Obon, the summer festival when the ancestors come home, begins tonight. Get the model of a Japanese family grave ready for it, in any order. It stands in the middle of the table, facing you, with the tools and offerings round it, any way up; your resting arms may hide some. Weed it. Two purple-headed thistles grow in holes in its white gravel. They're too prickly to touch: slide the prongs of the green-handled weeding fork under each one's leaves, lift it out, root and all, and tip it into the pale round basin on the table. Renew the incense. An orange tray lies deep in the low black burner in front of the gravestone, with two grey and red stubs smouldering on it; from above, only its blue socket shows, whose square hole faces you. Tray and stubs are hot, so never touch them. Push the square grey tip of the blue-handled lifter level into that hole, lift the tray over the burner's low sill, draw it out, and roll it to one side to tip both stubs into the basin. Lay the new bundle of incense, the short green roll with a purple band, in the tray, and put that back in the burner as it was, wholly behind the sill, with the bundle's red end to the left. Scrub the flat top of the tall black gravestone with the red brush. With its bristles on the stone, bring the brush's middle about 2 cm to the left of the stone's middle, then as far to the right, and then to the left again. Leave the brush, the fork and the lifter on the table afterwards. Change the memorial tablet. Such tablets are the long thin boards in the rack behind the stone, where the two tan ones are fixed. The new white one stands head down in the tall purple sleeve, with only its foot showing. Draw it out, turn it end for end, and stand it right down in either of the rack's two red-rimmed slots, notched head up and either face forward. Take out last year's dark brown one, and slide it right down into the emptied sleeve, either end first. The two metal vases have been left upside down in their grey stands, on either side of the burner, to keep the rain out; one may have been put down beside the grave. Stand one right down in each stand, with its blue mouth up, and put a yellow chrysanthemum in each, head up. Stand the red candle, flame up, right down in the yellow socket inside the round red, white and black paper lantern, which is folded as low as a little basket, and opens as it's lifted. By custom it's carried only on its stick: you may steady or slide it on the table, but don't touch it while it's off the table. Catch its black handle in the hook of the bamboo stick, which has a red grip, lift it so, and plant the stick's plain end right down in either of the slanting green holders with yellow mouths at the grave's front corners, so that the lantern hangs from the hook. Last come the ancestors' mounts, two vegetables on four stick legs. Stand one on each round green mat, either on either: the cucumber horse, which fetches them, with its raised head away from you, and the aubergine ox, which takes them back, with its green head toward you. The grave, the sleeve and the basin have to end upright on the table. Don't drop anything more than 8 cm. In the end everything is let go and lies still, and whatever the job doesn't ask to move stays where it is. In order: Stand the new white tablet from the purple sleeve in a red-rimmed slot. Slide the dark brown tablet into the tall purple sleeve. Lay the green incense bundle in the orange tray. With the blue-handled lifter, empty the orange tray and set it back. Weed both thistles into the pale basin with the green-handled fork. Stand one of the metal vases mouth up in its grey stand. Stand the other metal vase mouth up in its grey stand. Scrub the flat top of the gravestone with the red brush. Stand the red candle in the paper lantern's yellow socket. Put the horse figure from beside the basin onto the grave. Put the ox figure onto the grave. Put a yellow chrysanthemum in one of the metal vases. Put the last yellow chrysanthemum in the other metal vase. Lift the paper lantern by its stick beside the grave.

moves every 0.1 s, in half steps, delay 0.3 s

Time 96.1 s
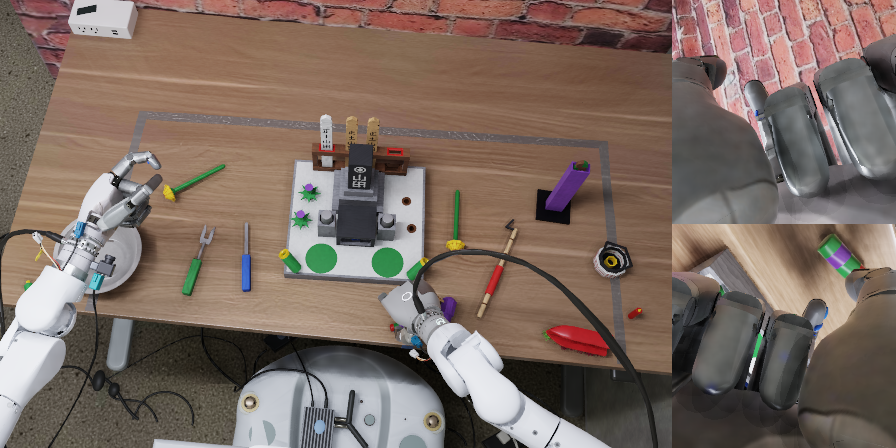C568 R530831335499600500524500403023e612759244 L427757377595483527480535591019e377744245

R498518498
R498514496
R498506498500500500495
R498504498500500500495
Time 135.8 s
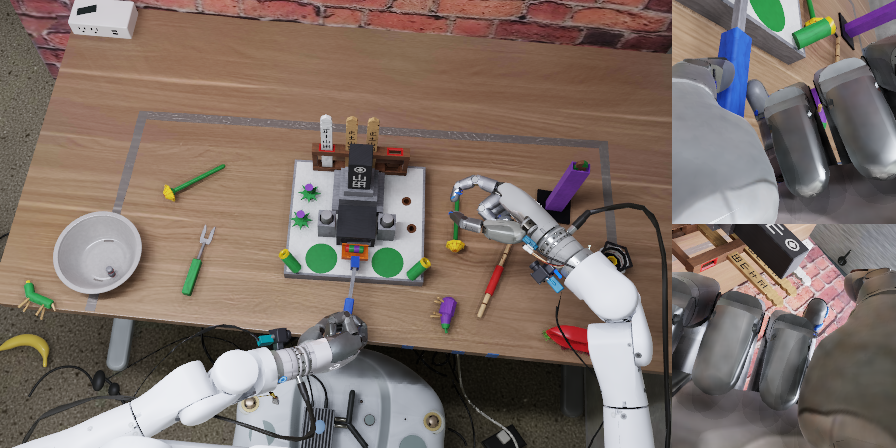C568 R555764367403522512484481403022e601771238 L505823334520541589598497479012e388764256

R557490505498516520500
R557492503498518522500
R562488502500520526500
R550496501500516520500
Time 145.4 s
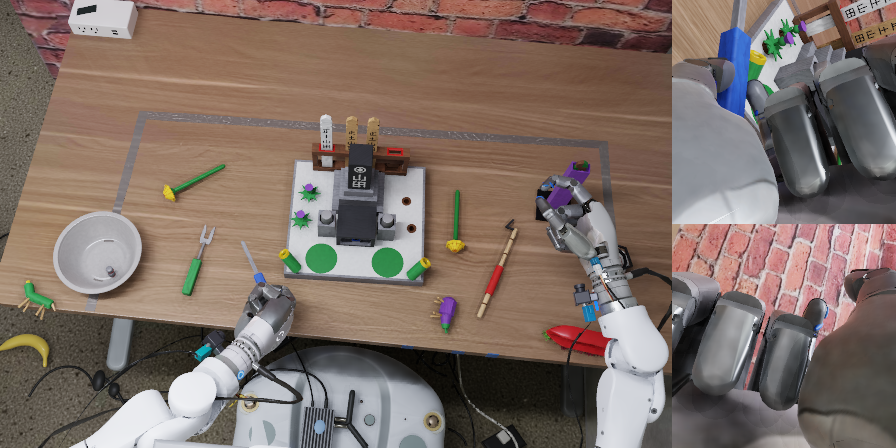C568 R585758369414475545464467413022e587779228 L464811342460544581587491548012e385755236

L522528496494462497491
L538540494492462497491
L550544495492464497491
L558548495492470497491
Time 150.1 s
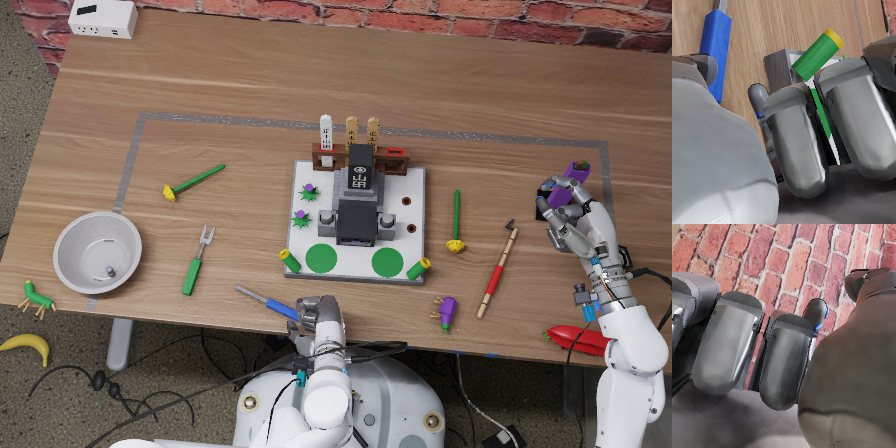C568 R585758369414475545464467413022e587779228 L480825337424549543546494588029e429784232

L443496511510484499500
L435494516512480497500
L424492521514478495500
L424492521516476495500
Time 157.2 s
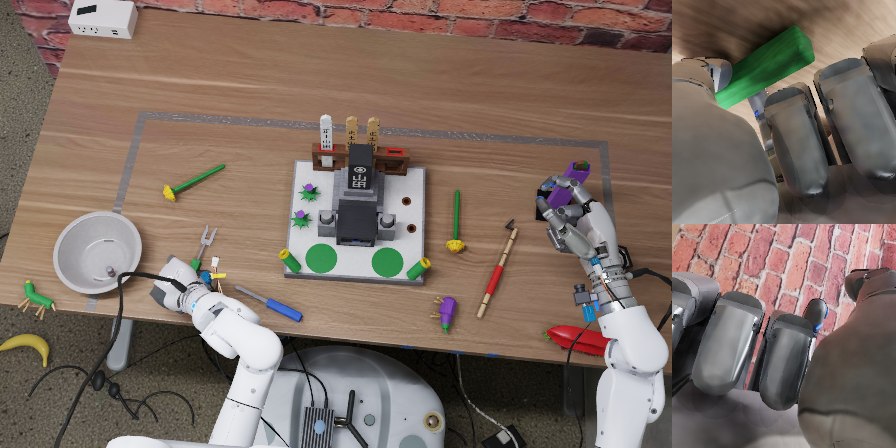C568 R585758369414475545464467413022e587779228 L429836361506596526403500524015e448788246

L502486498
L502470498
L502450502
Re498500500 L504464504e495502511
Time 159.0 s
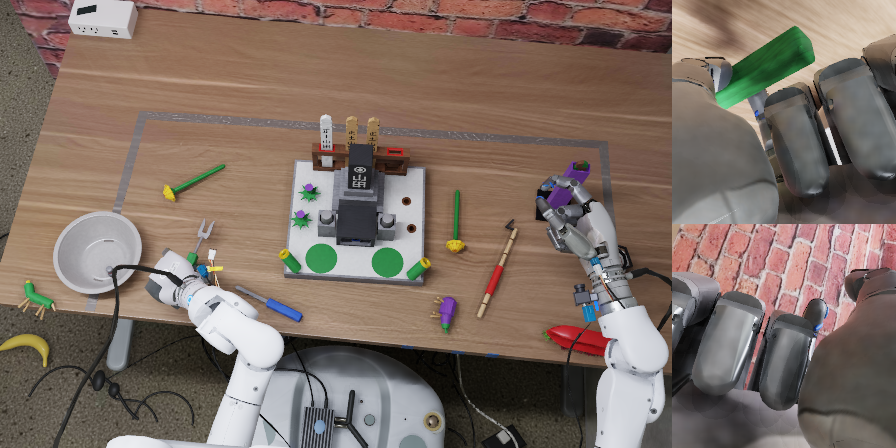C568 R585758369414475545464467413022e587779228 L431827362509596525405501530015e446788246

L535500513500536502490
L534500515502538504490
L534496517502538504490
L531498513502534504490
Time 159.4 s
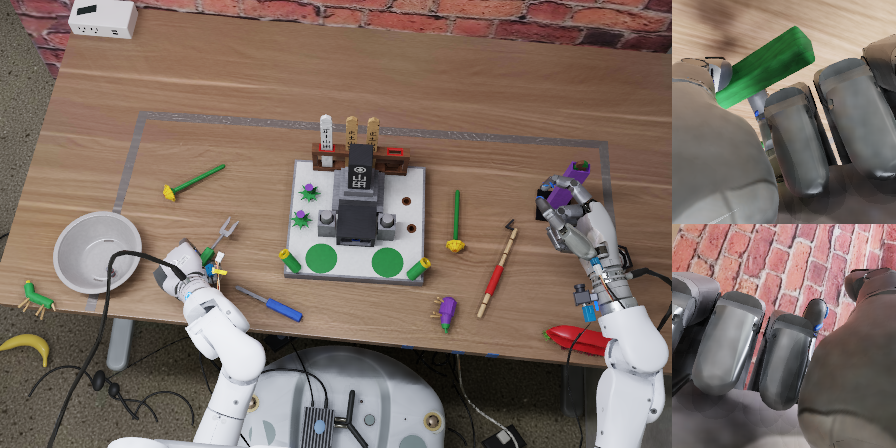C568 R585758369414475545464467413022e587779228 L438827365514597522414501551015e439787242

L517496508502522504490
L515498507500520502490
L519500508500522502490
L515498511502520502490
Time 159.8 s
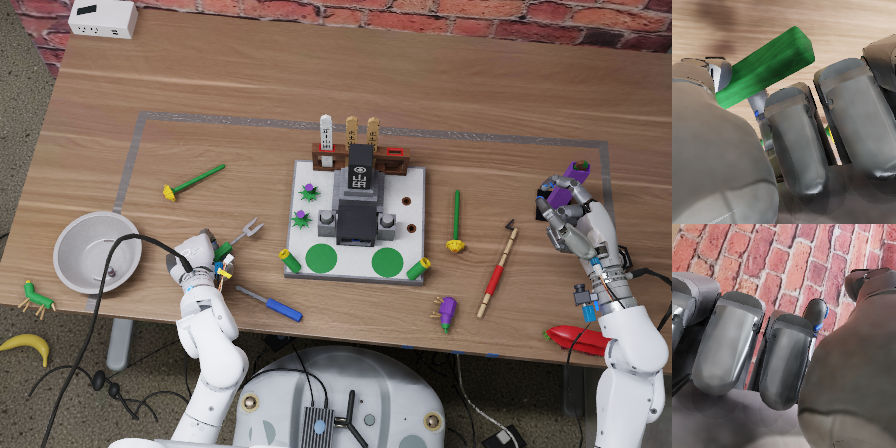C568 R585758369414475545464467413022e587779228 L444827368517596520428499569015e429786240

L511498507502514502490
L509498505500514502490
L511500505500516502490
L509500507502516502490
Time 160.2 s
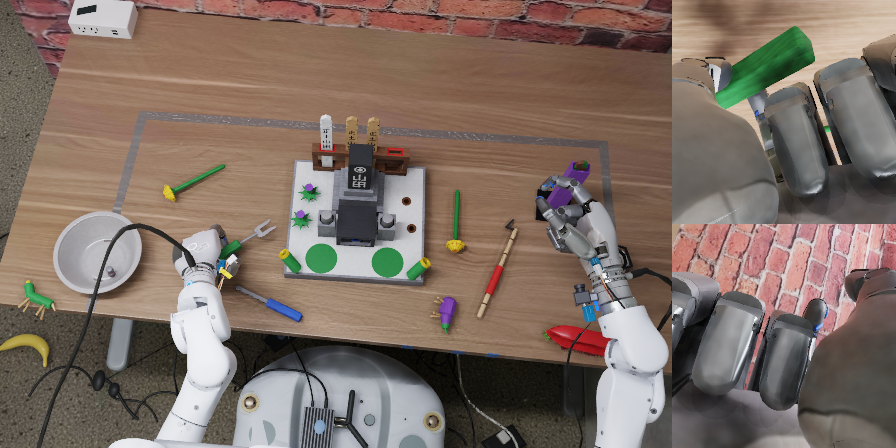C568 R585758369414475545464467413022e587779228 L448827369520596518438498578015e424785241

L509498507502518502490
L504502504500514502490
hold
hold
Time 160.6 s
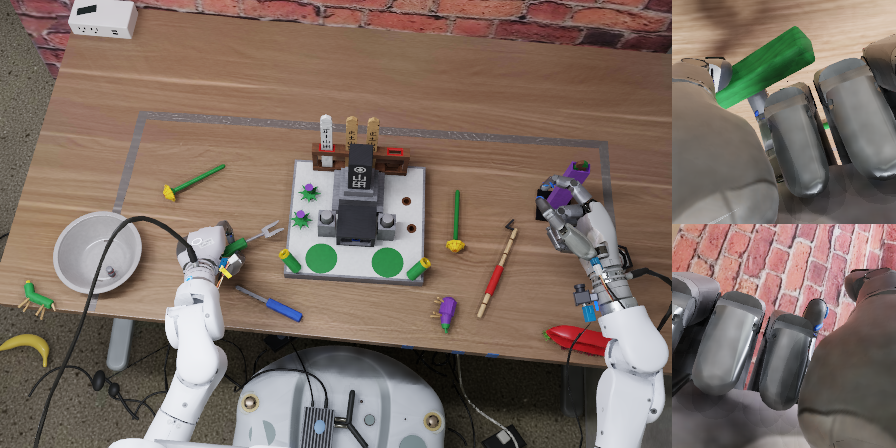C568 R585758369414475545464467413022e587779228 L451827370522596516448498585015e421784241

hold
hold
L506504499
L512506501
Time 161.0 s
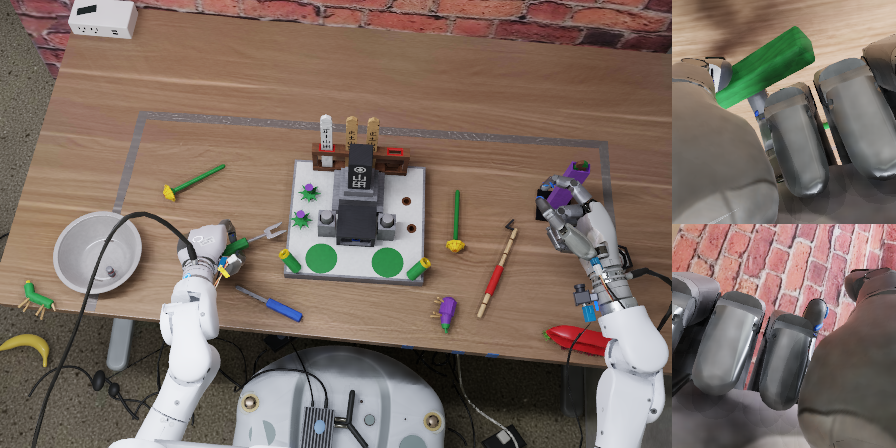C568 R585758369414475545464467413022e587779228 L451827371521597515450497586015e419783242

L520506502
L523504506
L525502510
L525500512
L525500512
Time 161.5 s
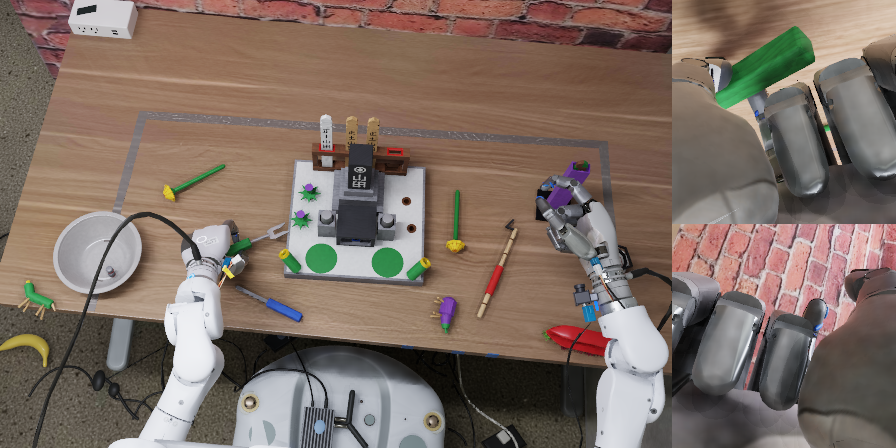C568 R585758369414475545464467413022e587779228 L454828371521597515450497586015e421784243

L525500510
L525500510
L527500509
L525500510
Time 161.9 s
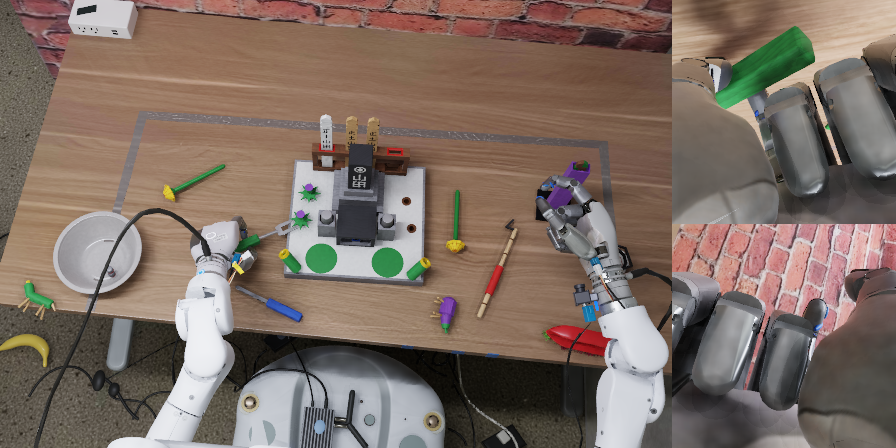C568 R585758369414475545464467413022e587779228 L458828373521597515450497586015e423785246

L523500508
L521498508
L521498508
L517494506
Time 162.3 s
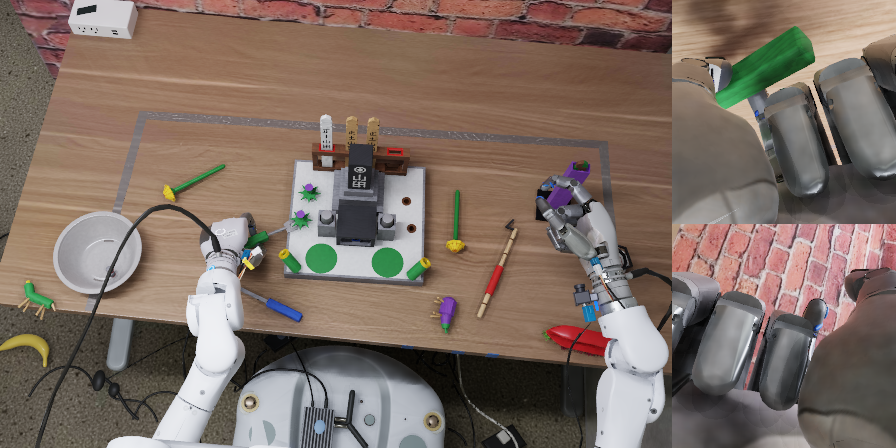C568 R585758369414475545464467413022e587779228 L462828375521597515450497586015e425786248

L513490505
L506484503
L504478502
L504468502
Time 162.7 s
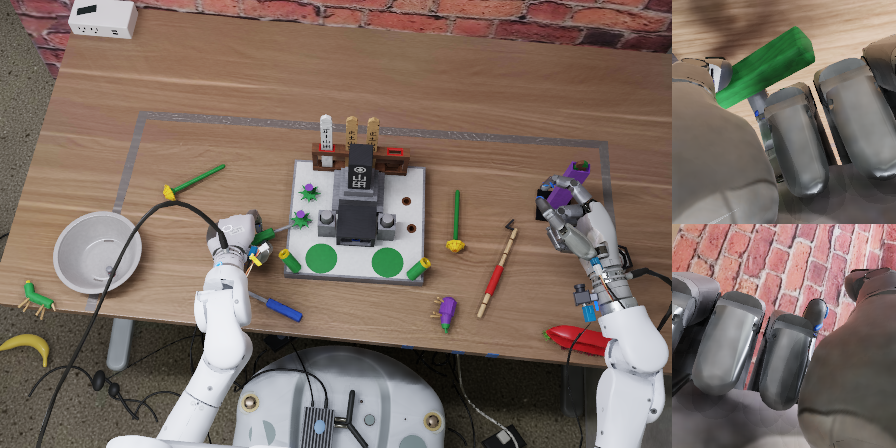C568 R585758369414475545464467413022e587779228 L464827376521597515450497586015e427787250

L502460502
L502454502
L502452502
L502468502
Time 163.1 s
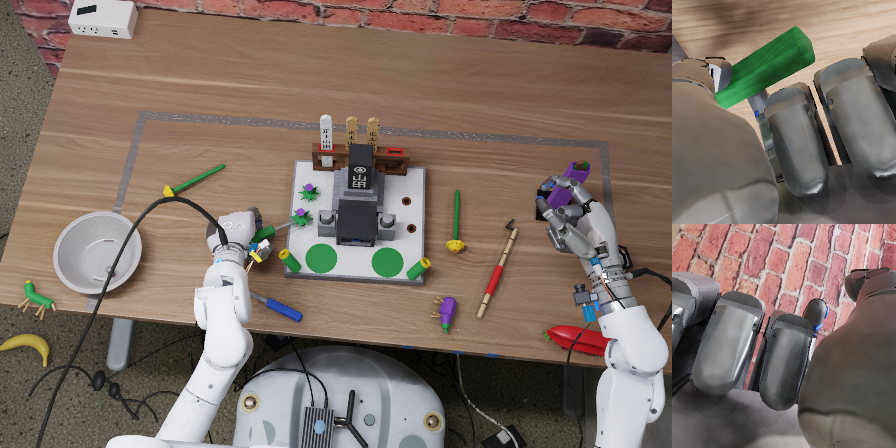C568 R585758369414475545464467413022e587779228 L464821376521597515450498586015e427787252

L502484504
hold
hold
hold
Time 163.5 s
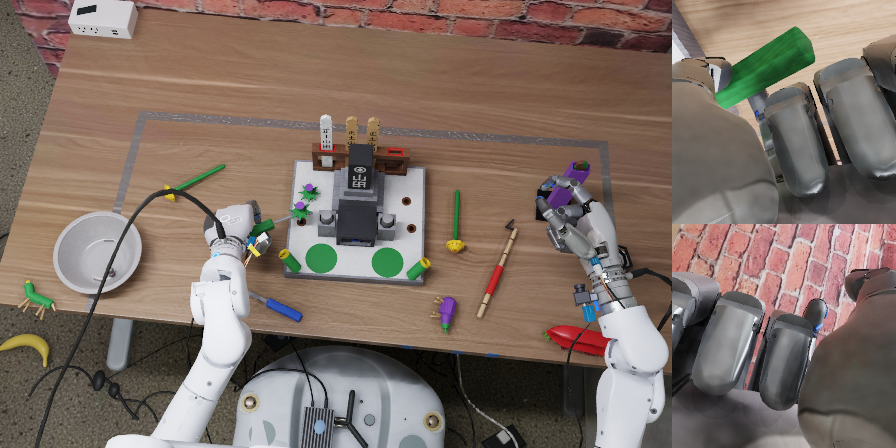C568 R585758369414475545464467413022e587779228 L464817376521597515450497586015e425786253

hold
L474480496500502502490
L443462495500506502490
L421456497500506502490
L417460498500504502490
L440472498
L440478498502504502490
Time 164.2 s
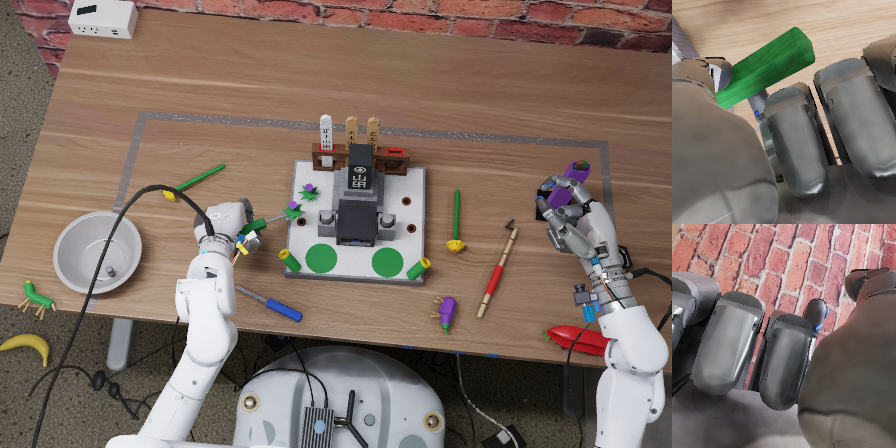C568 R585758369414475545464467413022e587779228 L455811376522597513454498589015e419784252

L435480494500506500490
L434480498
L434482498502502502490
L433484494500506500490
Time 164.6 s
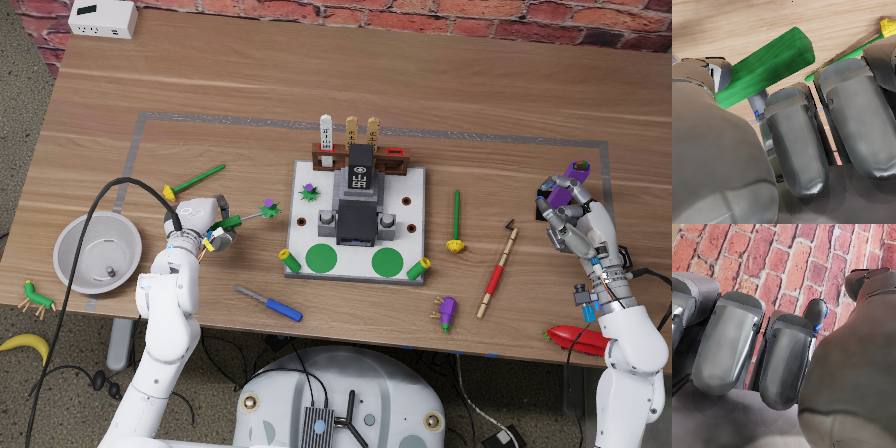C568 R585758369414475545464467413022e587779228 L444806375522597513456498590014e411781250

L433488496
L430488499500502504490
L429490495
L431492496502500502490
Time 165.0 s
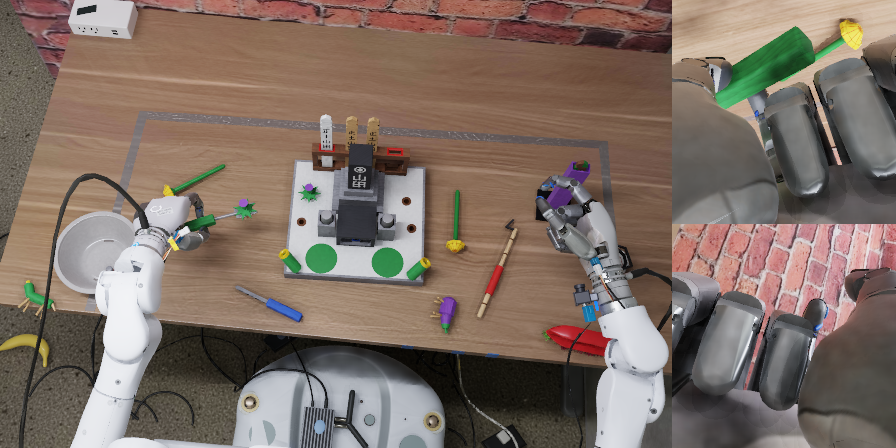C568 R585758369414475545464467413022e587779228 L433803374523597512460498591014e405777247

L431494496502502502490
L429496493500504500490e467474487
L431494496
L431496496498502502490
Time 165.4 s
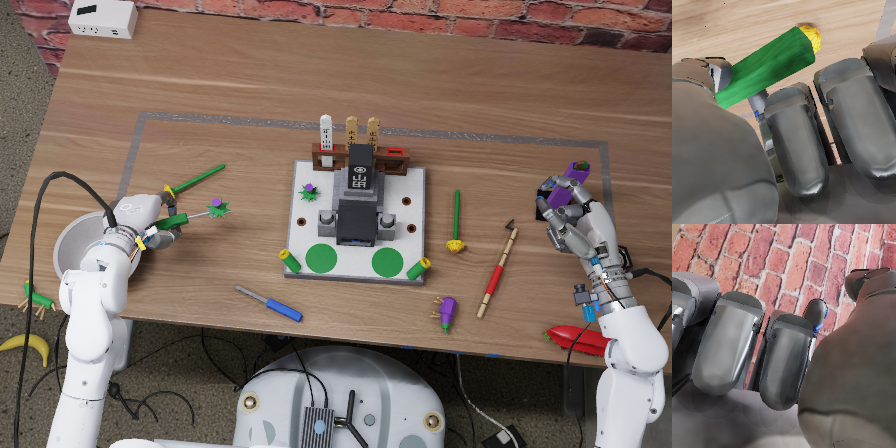C568 R585758369414475545464467413022e587779228 L422802373523597512463498593014e400774244

L429498495500506500490
L431498496
L431500494500500502490
L431500494498504502490
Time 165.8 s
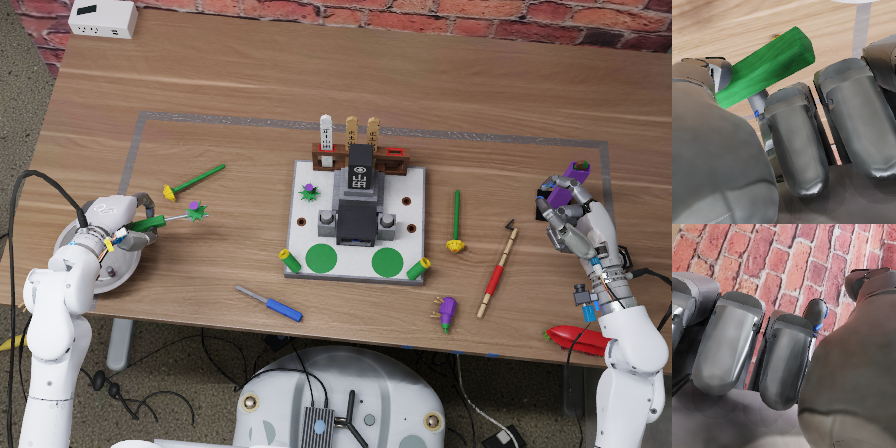C568 R585758369414475545464467413022e587779228 L412801373524597511466498594014e396770243

L435500496
L433502496500502500490
L431504494500504500490
L435504494
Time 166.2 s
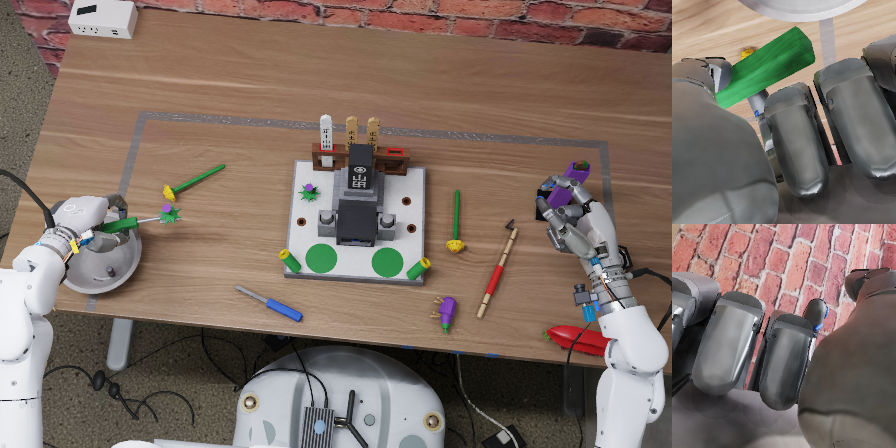C568 R585758369414475545464467413022e587779228 L399801372523597510467498594014e392766243

L435504496500502500490
L431506494500506498490
L435504496
L436506498502502500490
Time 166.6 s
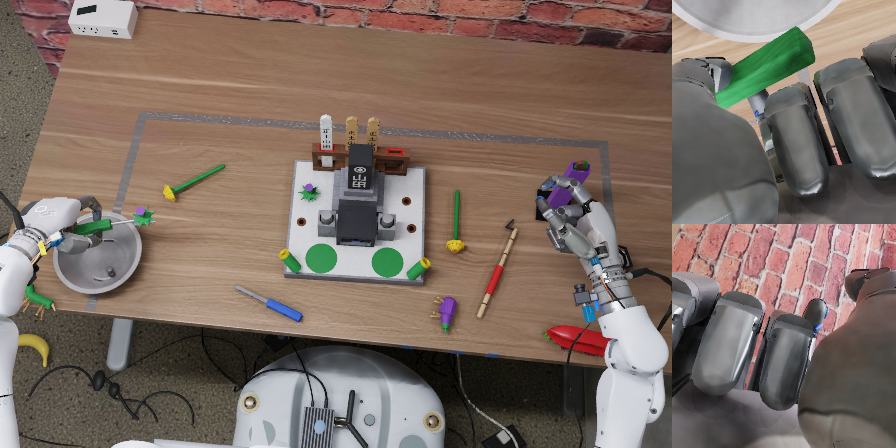C568 R585758369414475545464467413022e587779228 L389802371523597509471498596014e388763244

L433510496502506500490
L439508496
L440510498500502500490
L435514496500506500490
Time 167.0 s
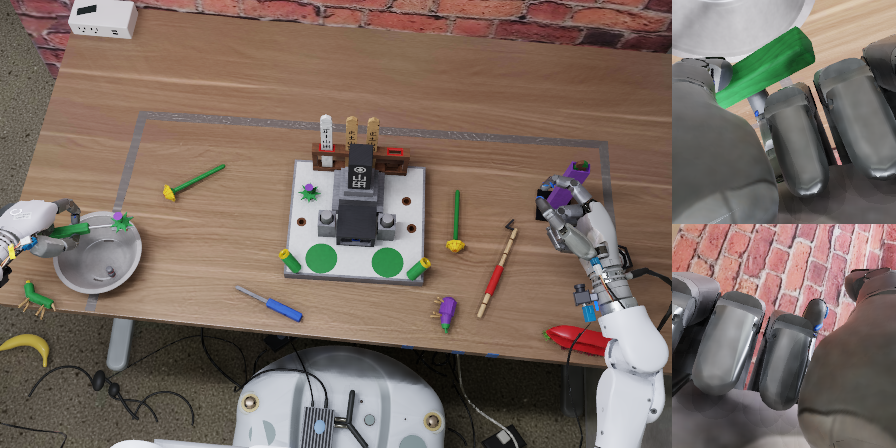C568 R585758369414475545464467413022e587779228 L376804370524597508474498597014e385759248

L443514497
L445516497500504502490
L443522497500506504490
L453522496497504512490
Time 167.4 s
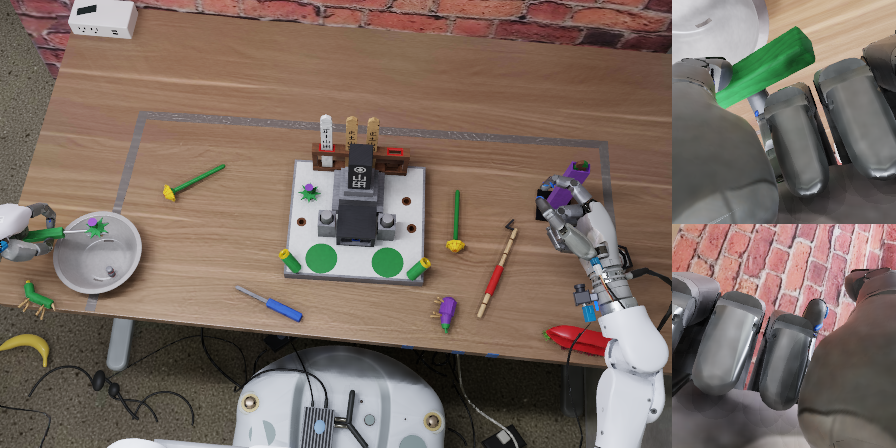C568 R585758369414475545464467413022e587779228 L363806369523597508478498597014e381753255

L476516500496502520490
L502506502497502528490
L514500501497502534490
L522498500497502534490
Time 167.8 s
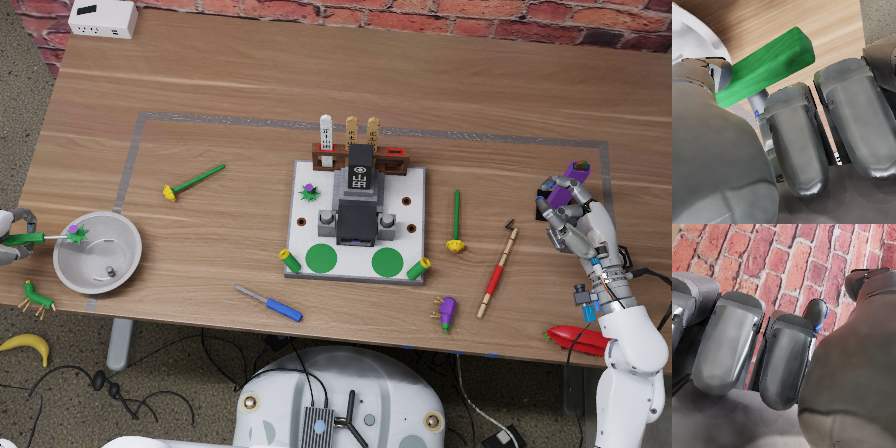C568 R585758369414475545464467413022e587779228 L356810368515599505480498598014e380751258

L522498500497502534490e504504457
L524496500497502534490e503500464
L526496498495502535490
L532494499495502535490
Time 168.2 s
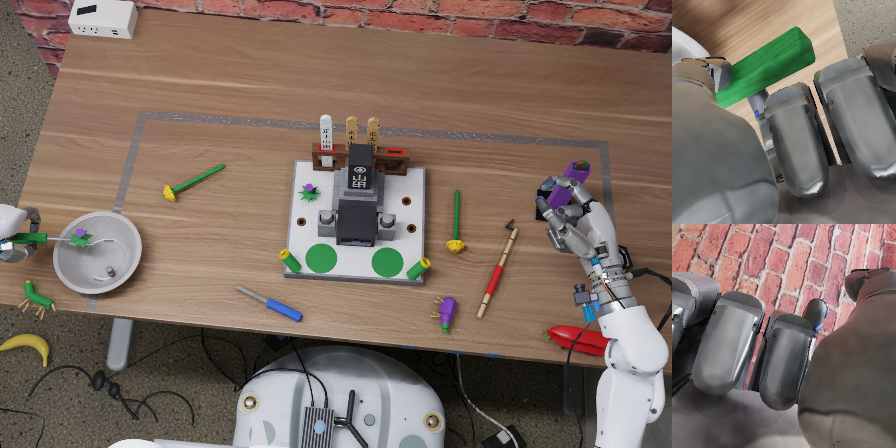C568 R585758369414475545464467413022e587779228 L358809369487599503481495598014e381753251

L532492501495502535490
L534490503495502535490
L532492501495502535490
L526496502498502518490
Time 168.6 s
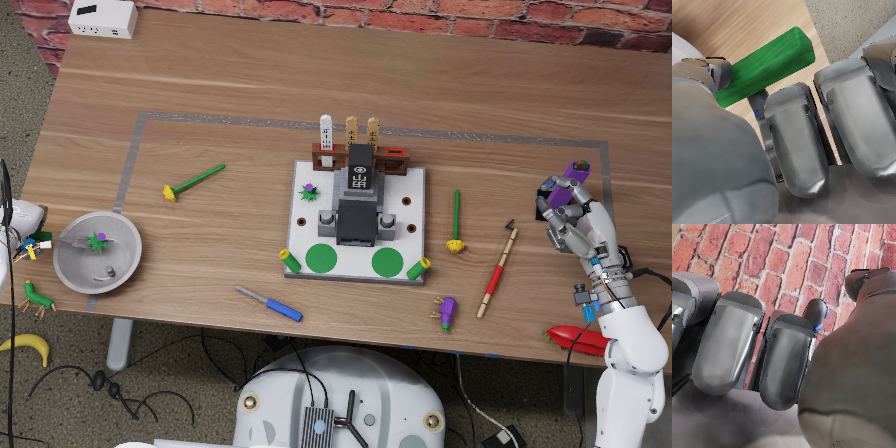C568 R585758369414475545464467413022e587779228 L361807369462592499482493598014e381753247

L524500500498502516490
L514498499498500520490
L524496502498504520490
L522496500496502520490
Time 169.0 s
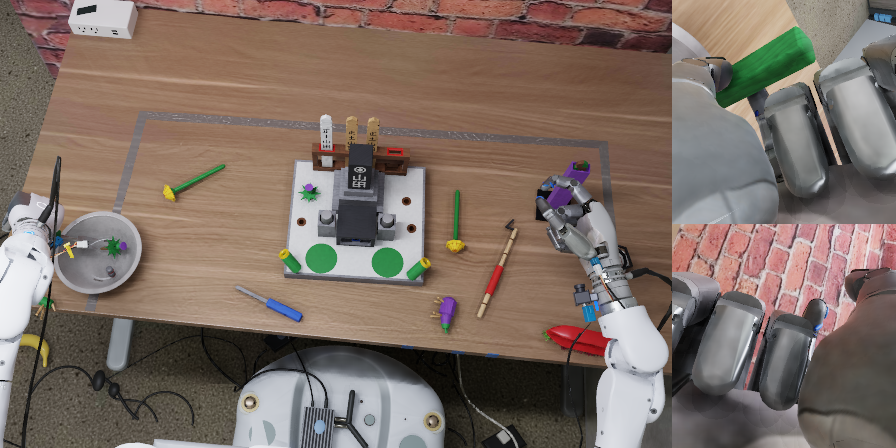C568 R585758369414475545464467413022e587779228 L364806369448586498483493598014e381753247

L520496500496502522490
L520496504496502520490
L516500502497502512490
L510500503
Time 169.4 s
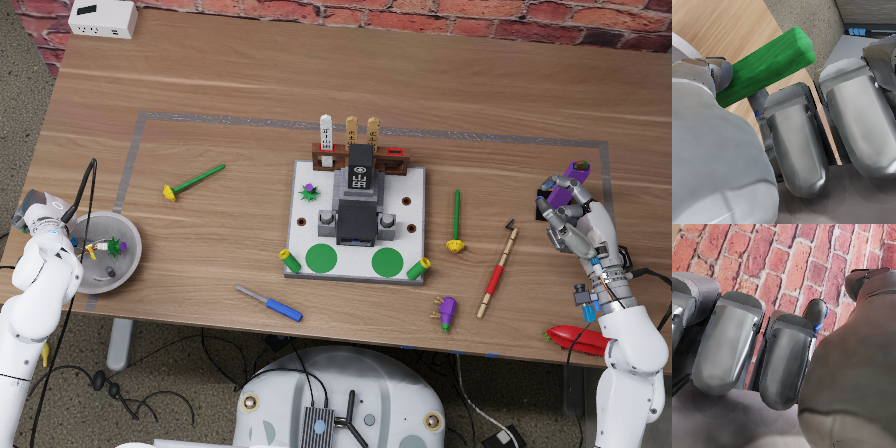C568 R585758369414475545464467413022e587779228 L367805370435576496485492599014e381753249

hold
hold
hold
L504476500
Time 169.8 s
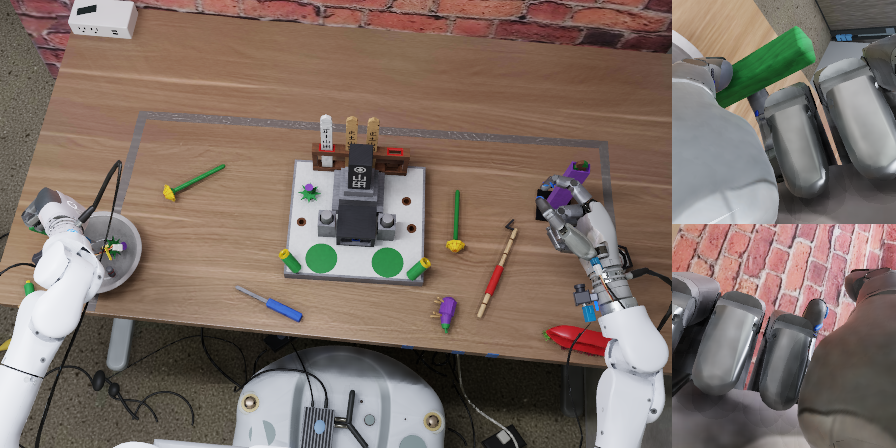C568 R585758369414475545464467413022e587779228 L369805370431573496486492599014e381753251

L508452501502498498490
L525450510505498487490
L544462514506498479490
L558484519506496475490
L566496522508496475490
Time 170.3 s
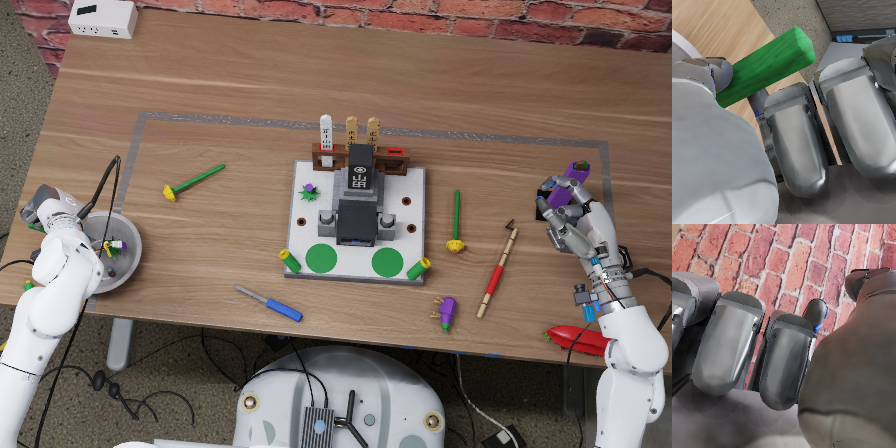C568 R585758369414475545464467413022e587779228 L373798370436577496484492598014e381753252

L564504518506498477490e505508516
L566510516504498478490e504506518
L568510518504496480490
L574512517504498478490
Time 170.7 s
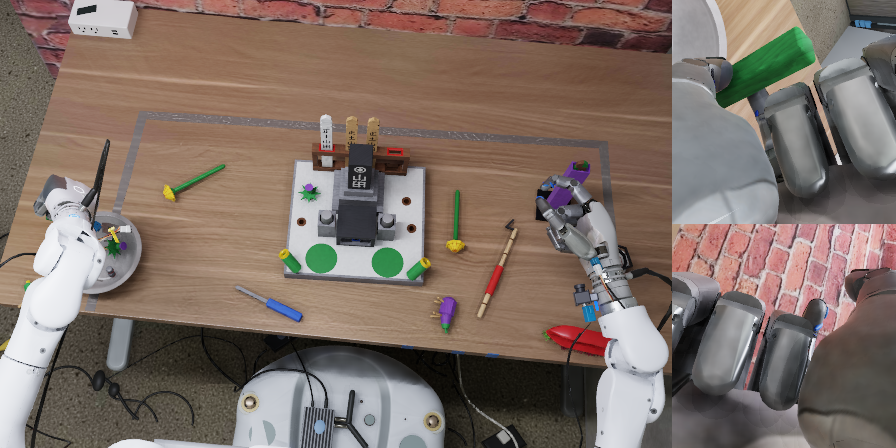C568 R585758369414475545464467413022e587779228 L384797373448585497481491598014e382755255

L576516517504498478490
L574516519504498480490
L576518519504498480490e512514521
L574518519504498480490e510510519
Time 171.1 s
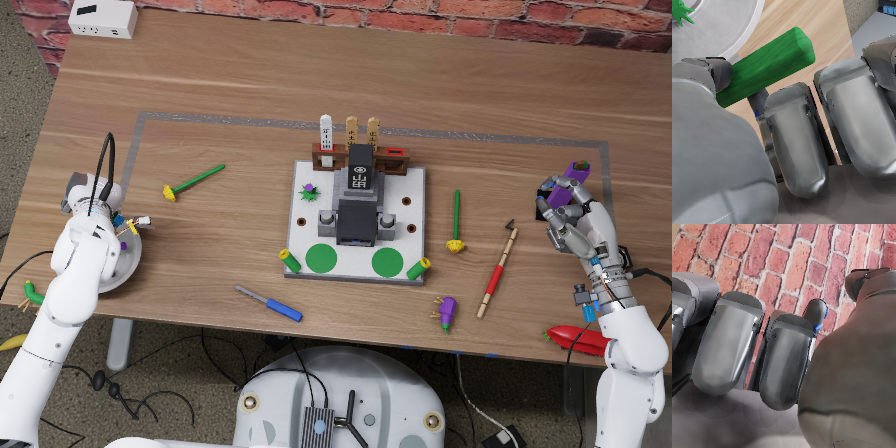C568 R585758369414475545464467413022e587779228 L399800377462593499477492597014e385759259

L572520517504498480490
L574522517504498480490
L576526517504498480490
L574526519504498480490
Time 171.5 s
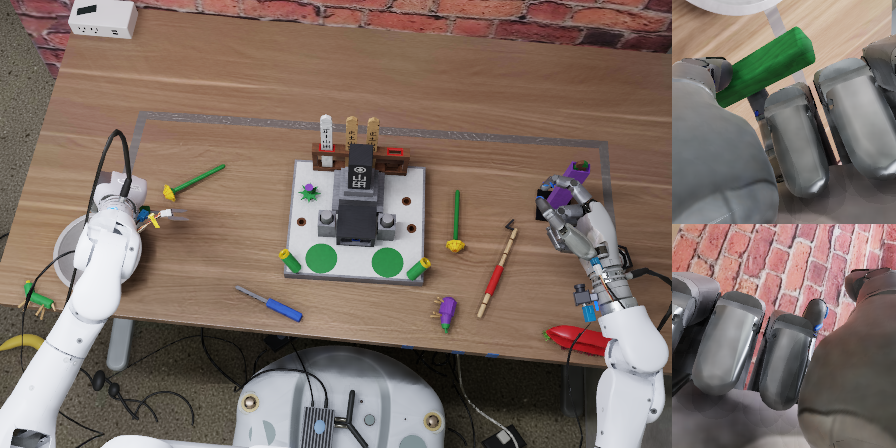C568 R585758369414475545464467413022e587779228 L412803381476597501473492596014e389763262

L572528517504498480490e523522514
L568530518504498480490e523522510
L568536514504498480490
L568538514504496478490
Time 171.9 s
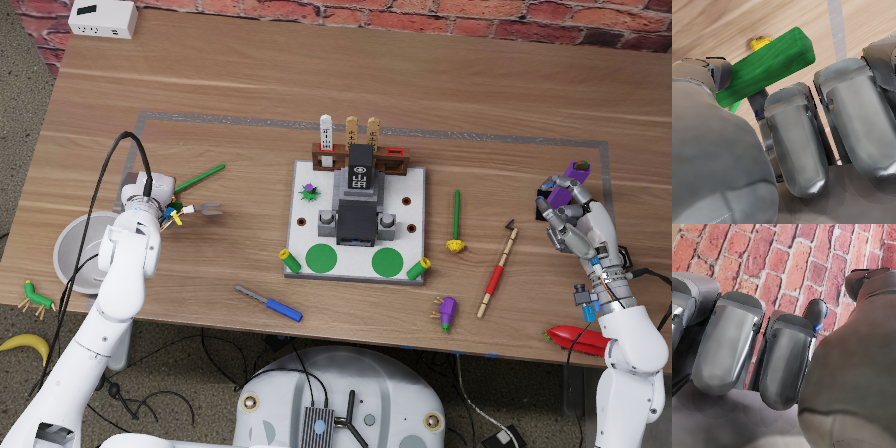C568 R585758369414475545464467413022e587779228 L426808384489599504471493595014e395769264

L566542514502496478490
L562544514502496480490
L557542513504498480490
L539530506503498486490
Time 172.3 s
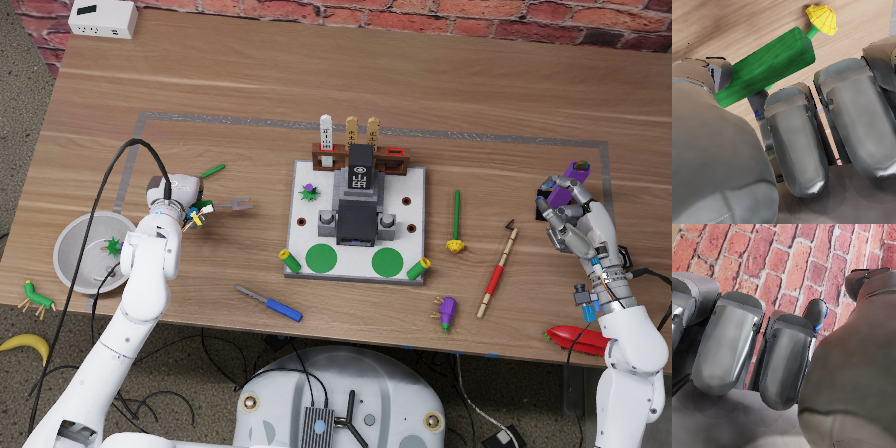C568 R585758369414475545464467413022e587779228 L439815387504600507467495594014e401774265

L526528504501498490490
L524528504501498490490
L526530502501498488490
L520526502501500490490
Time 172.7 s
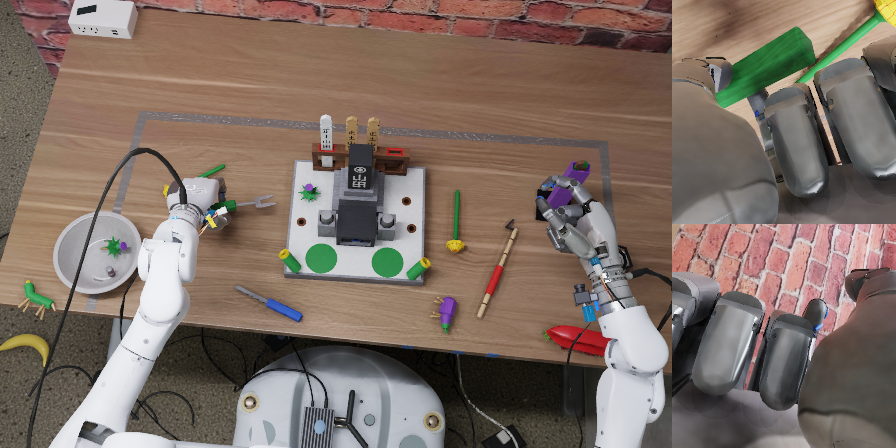C568 R585758369414475545464467413022e587779228 L446820389512599510466495594014e406778265

L516522500499500494490
L512516501499500494490
L514514501
L512512503502498496490
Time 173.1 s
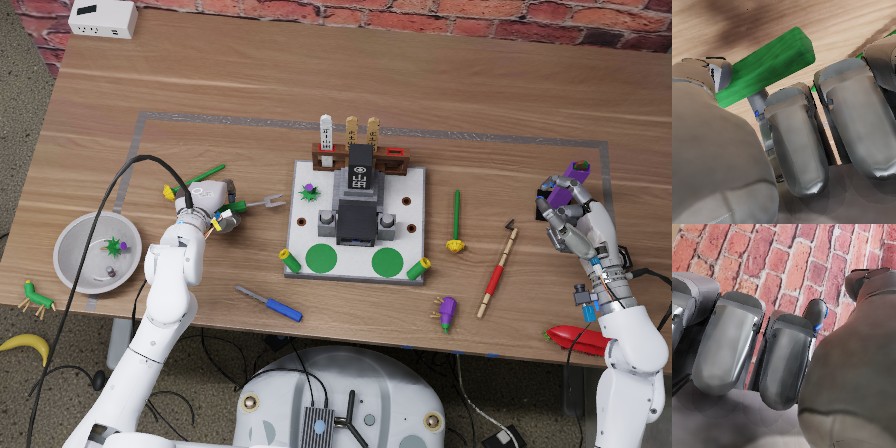C568 R585758369414475545464467413022e587779228 L450825390519598510465497594014e409780264

L512514503501498494490
L512514501
L506510499
L504504498
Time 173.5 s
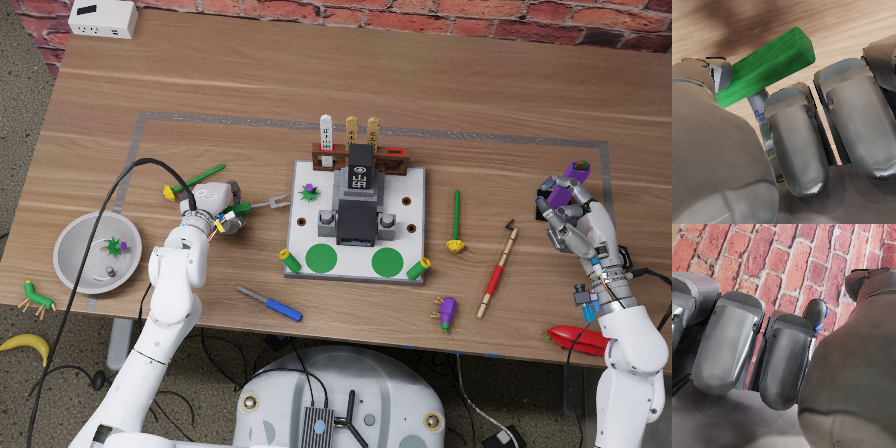C568 R585758369414475545464467413023e587779228 L452826391522597512464497593014e411781264

hold
hold
L506504501
L512504503
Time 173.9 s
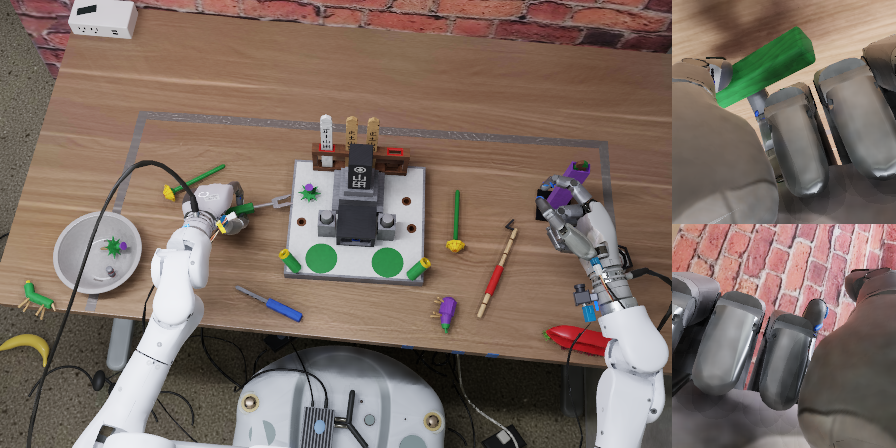C568 R585758369414475545464467413023e587779228 L453827391522597511464498593014e412781264

L518504504
L521502506500498498490
L523502506
L525502506
L525502508
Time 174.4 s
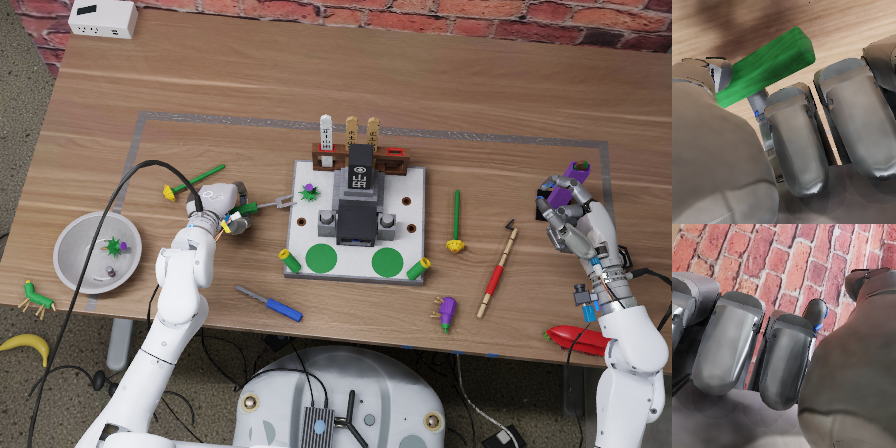C568 R585758369414475545464467413023e587779228 L456827391523597512463497593014e413782265

L525502508
L525502506
L525502506
L523502506
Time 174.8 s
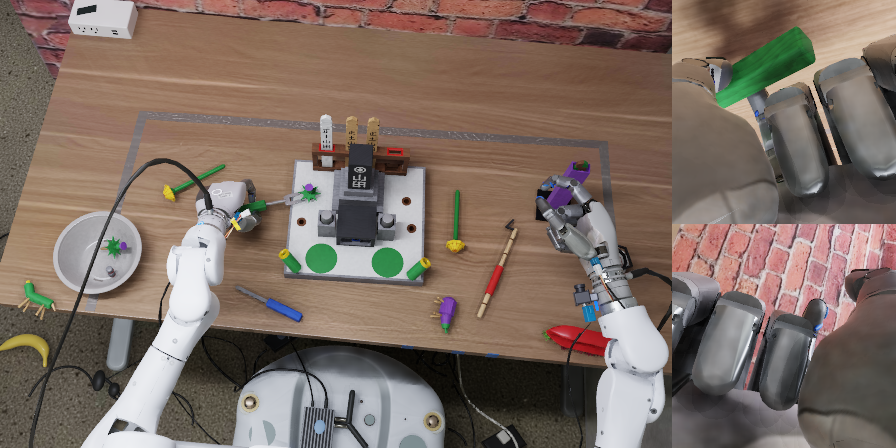C568 R585758369414475545464467413023e587779228 L460828393523597512463498593014e416783267

L521500506
L521500506
L521502506
L514498503
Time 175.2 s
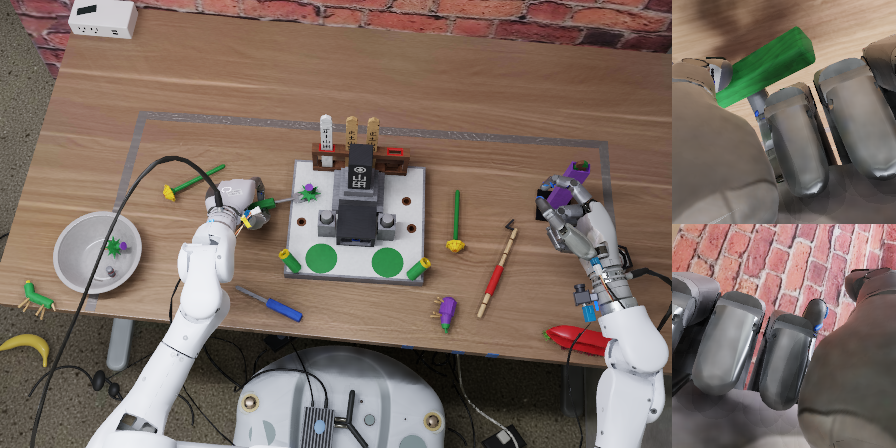C568 R585758369414475545464467413023e587779228 L464828394523597512463498593014e418783268

L510492501
L504484502
L504478502
L500470502
